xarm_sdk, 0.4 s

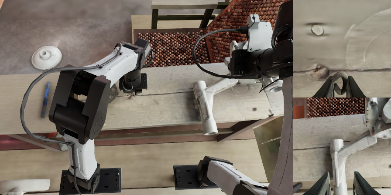R 271 -247 293, 52 0 -86, -1 -100 0, 28. L 328 43 31, -3 0 -100, 1 -100 0, 16. Camera -6 17 715, 41 -3 -91, -4 -100 2
right.set_servo_cartesian([270.6, -247.1, 293.4, -179.8, -31.1, -0.6])
right.set_gripper_position(240)
left.set_servo_cartesian([327.7, 43.3, 30.7, 179.9, 1.6, 0.7])
left.set_gripper_position(143)

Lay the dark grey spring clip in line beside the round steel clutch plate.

right.set_servo_cartesian([270.4, -247.0, 293.3, -179.8, -31.1, -0.6])
right.set_gripper_position(246)
left.set_servo_cartesian([326.5, 48.2, 13.9, 180.7, 2.1, 1.3])
left.set_gripper_position(96)
